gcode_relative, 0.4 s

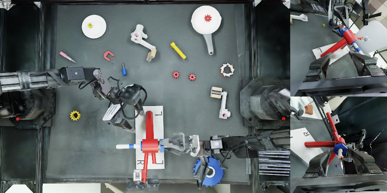R -143 -55 143, -4 100 -1, 35 3 94, 60. L -69 31 126, -66 -60 -45, -74 45 49, 61. Camera -21 -3 832, 6 1 -100, 0 -100 -1

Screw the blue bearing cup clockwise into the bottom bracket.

T1 G91 G1 X-0.1 Y-0.1 Z-0.4 A1.5 B-38.7 C0.1 S61.4
T2 G91 G1 X0.0 Y0.0 Z0.0 A0.0 B0.0 C0.0 S61.6
